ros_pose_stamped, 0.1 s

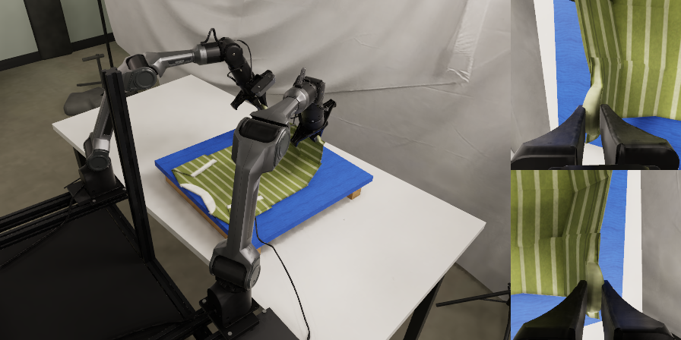R 455 -136 219, 46 20 -86, 89 -8 46, 12. L 473 94 215, 43 -18 -88, -89 9 -45, 12. Camera -402 -759 866, 57 57 -60, 71 -70 1
right_pose: {position: {x: 0.4553, y: -0.1363, z: 0.2188}, orientation: {x: 0.694, y: 0.671, z: 0.244, w: 0.094}}
right_gripper: {position: 0.0118}
left_pose: {position: {x: 0.4730, y: 0.0937, z: 0.2154}, orientation: {x: -0.638, y: 0.732, z: -0.216, w: 0.105}}
left_gripper: {position: 0.0118}

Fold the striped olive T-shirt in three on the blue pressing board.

right_pose: {position: {x: 0.4157, y: -0.1336, z: 0.2467}, orientation: {x: 0.686, y: 0.668, z: 0.265, w: 0.114}}
right_gripper: {position: 0.0000}
left_pose: {position: {x: 0.4364, y: 0.0947, z: 0.2445}, orientation: {x: -0.634, y: 0.724, z: -0.243, w: 0.122}}
left_gripper: {position: 0.0000}
